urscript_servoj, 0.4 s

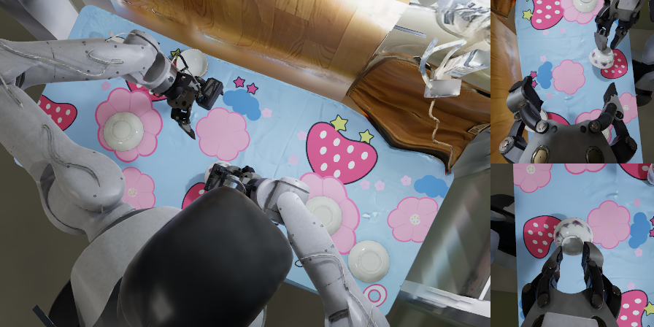R joints -35 -71 5 -95 -50 -37 42, 229 137 103, -23 61 -76, 90 42 7, 37. L joints 36 2 -8 -111 43 -39 2, 295 282 186, 21 -69 -70, -94 -34 6, 120. Camera 149 -18 1470, 10 11 -99, 74 -67 0
servoj([-0.6078, -1.2364, 0.0881, -1.6595, -0.8723, -0.6520, 0.7377]) # right
rq_move(178) # right
servoj([0.6274, 0.0395, -0.1433, -1.9407, 0.7455, -0.6881, 0.0286]) # left
rq_move(2) # left

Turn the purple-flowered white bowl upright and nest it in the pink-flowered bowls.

servoj([-0.6762, -1.0700, 0.1883, -1.6638, -0.9718, -0.7424, 0.3438]) # right
rq_move(255) # right
servoj([0.6865, -0.0297, -0.0774, -1.9002, 0.8992, -0.6251, 0.4011]) # left
rq_move(0) # left
